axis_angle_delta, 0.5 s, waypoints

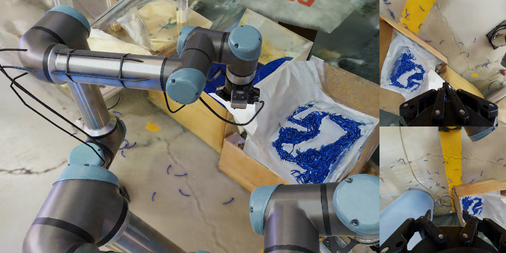R 376 -365 437, 49 0 -87, 2 100 1, 88. L 454 121 376, 23 25 -94, -74 67 0, 3. Camera -83 -413 1086, 38 56 -74, 82 -57 0

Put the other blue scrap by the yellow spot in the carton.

left position: 2.2 -4.2 3.6; rotation: -0.05 0.05 1.00 4.2; gripper: 0.0
